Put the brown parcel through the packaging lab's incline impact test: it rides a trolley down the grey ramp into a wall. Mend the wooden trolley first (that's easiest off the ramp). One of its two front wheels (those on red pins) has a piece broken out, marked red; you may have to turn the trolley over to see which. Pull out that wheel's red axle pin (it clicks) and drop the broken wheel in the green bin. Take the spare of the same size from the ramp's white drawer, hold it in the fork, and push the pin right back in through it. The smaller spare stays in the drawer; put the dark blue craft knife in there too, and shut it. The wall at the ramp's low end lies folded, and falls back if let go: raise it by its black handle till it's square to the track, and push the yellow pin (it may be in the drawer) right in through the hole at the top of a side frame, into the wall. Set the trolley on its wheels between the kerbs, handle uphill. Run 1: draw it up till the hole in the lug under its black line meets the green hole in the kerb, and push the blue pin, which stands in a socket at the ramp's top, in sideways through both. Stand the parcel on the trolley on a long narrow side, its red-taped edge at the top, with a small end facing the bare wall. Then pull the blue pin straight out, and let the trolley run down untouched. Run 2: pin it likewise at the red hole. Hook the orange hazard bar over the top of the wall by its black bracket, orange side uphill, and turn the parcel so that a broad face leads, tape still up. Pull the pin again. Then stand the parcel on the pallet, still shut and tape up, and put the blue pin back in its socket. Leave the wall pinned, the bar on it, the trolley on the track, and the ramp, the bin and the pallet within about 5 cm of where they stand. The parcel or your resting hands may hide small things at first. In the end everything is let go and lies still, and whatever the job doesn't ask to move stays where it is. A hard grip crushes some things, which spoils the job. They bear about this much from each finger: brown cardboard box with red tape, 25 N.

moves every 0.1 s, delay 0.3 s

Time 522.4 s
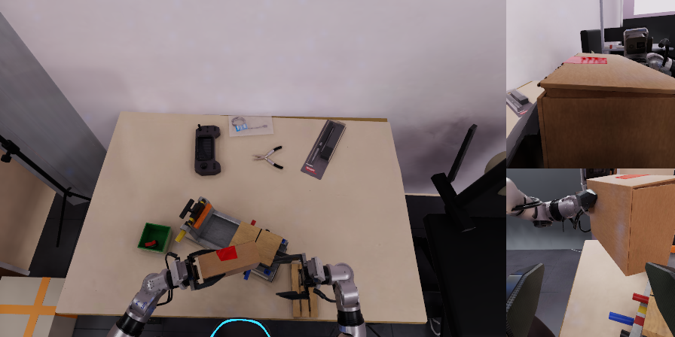C561 R516722288401491494493506600078e565736248 L482709298593485533535510407057e419726242

Re508491497 L512511518497481493500
L513511517496481494500
L513512518496481494500
L514513517496481494500
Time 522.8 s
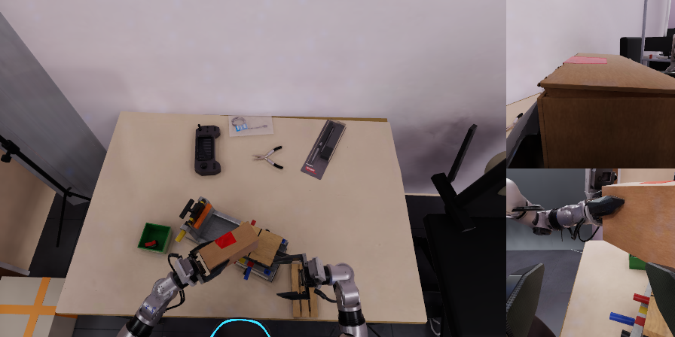C561 R516722288401491493493506600078e565735247 L483711306580478556558504419057e422732242

L513512515497482494500
L513510512497485496500
Re506492499 L511508509498488497500
Re506492498 L508505504499493499500
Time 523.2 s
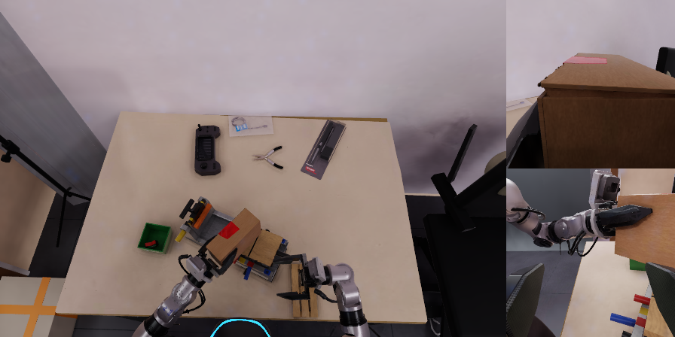C561 R516722288401490493493506600078e566734247 L486715313561475575576494435057e429739245

L507504503500494499500
L507502504500494499500
L509502504500494498500
L508503504500494499500
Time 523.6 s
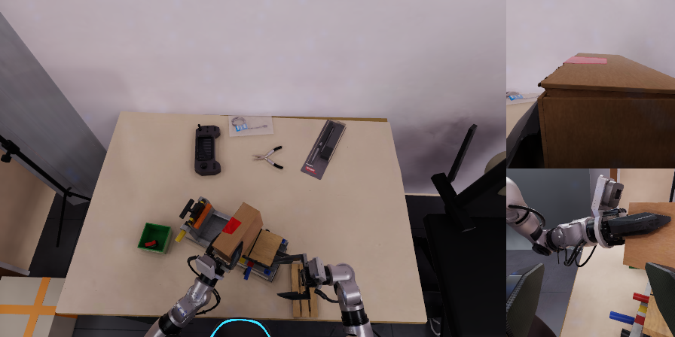C561 R516722288401490493493506600078e568732247 L488718317548475584584488448057e435744247

L508503504500494498500
L508501503500496499500
Re504494499 L507500500
Re504494499 L506498498
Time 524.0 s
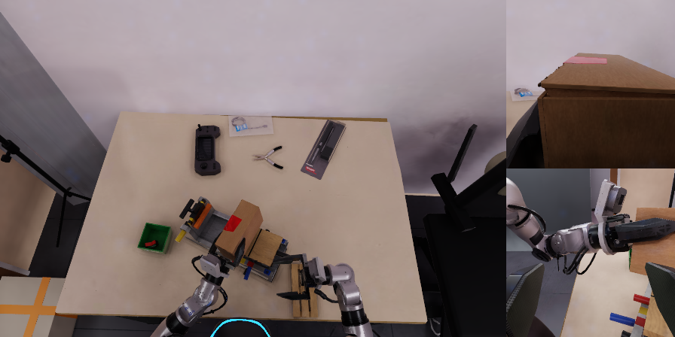C561 R516722288401490493493506600078e568732246 L489719319540475588588484456057e439746249

L506497497
L506497497
L506497496
L504497497
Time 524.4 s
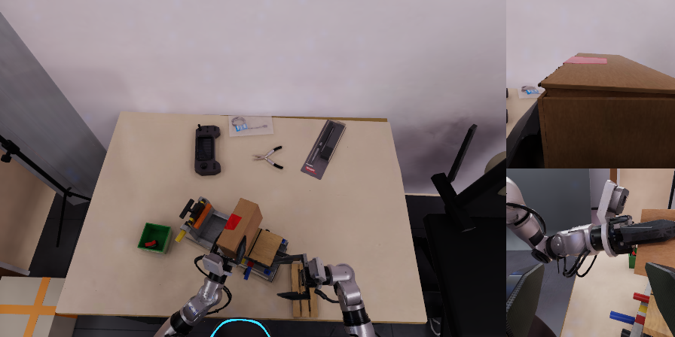C561 R516722288401490494493506600078e569730246 L489720320536476590590483460057e441747249

L503497498
L501498499
hold
hold
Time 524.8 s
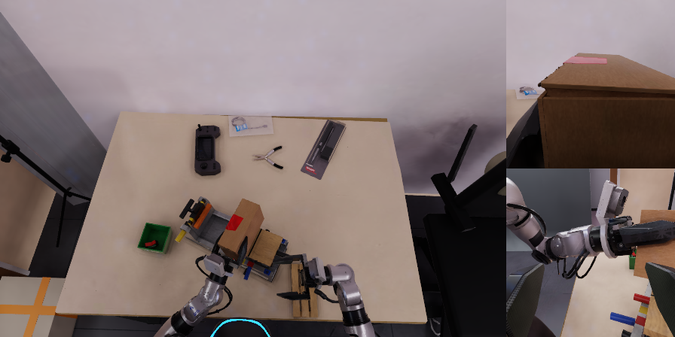C561 R516722288401490494493506600078e569731246 L490720320537476590590484459057e441747250

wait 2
L501503500499500499500
L501506500
L502509501498500498500
L501509501
L502508501498500498500
